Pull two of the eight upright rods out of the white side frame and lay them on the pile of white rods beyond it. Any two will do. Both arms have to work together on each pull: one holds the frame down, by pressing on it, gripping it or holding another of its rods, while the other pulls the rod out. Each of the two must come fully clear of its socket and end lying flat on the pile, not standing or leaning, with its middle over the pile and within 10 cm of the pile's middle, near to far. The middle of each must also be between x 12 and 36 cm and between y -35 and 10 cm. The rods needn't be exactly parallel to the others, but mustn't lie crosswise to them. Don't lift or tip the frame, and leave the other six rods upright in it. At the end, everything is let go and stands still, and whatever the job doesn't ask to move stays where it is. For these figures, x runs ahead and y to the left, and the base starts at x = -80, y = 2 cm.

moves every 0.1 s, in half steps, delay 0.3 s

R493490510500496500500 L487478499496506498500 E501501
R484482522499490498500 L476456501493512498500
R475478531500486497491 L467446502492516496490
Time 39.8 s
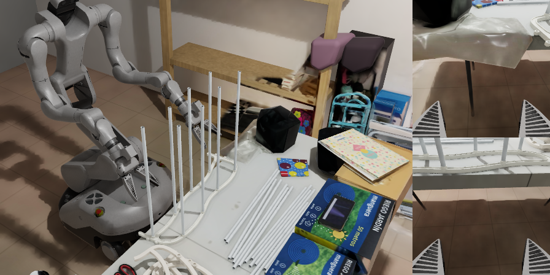C535 R438817611560563451439497421119e327761711 L509819711563564456442501418119e395761807 E500530

R472478536500486497491 L464442504494518495490
R472478533499488498495 L465446506494516495500
R468476534500486497492 L465444506492516496493
R467474536500484497492 L461442504492518496493
R463474534499484498500 L461440504492518496500
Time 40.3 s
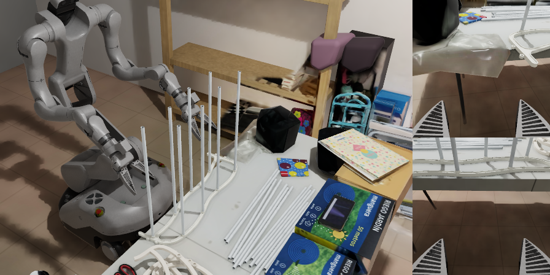C535 R434811617565562456446498416110e319763711 L503807710560558445433498426108e393761814 E500530

R464472536500484497493 L462440503492518496493
R464472536500484497493 L462438503492518496492
R466474538499484498500 L461438504494518495500
R478486524499492498500 L475466503495510496500
R478484524499492498492 L477466502495510496493
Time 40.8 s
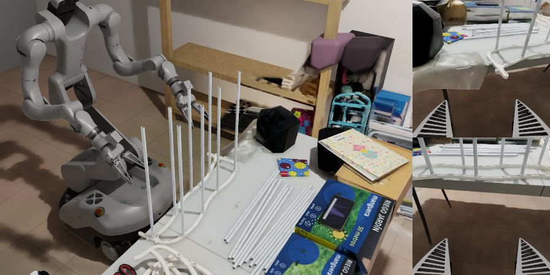C535 R427804626573559466458499409097e306764710 L493791710552551432422496437096e392760825 E500530

R474474532500486497492 L466446498492516496493
R469470535499484496500 L463434500491520494500
R479482523499490498500 L476462501495512496500
R480484527499490498492 L476462501496510498493
R475474533500486497492 L466444498492516496493
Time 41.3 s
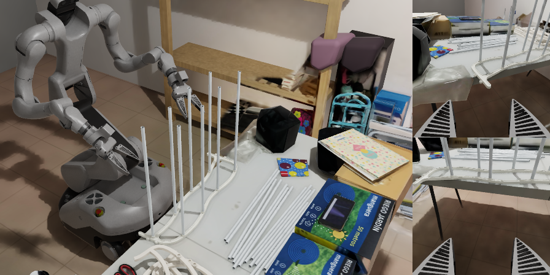C535 R420798634578558474468500405087e295763709 L486778711544545422415495448086e391757833 E500530

R468470538500484497500 L463436500491518494500
R468470538499484496493 L460438500491518494493
R470470540499482496493 L460436500492518493492
R469470542499482498500 L460436500494518495500
R468470541499484498492 L460434500492520496493
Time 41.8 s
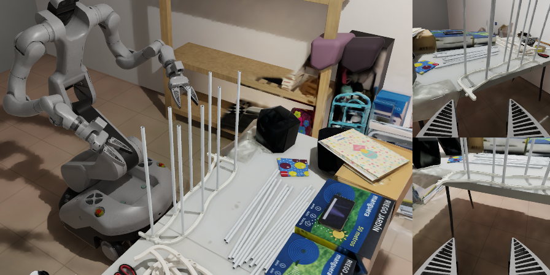C535 R414791641581555483479500402077e285761708 L478765711535538415408495460077e392754839 E500530

R471470541499484496492 L463434500491520494493
R471472541499484496500 L464432499490518493500
R482484526499490498500 L476458498495510496500
R483486525499490498494 L477462499495510496493
R480478527500488497494 L473454500493514498493
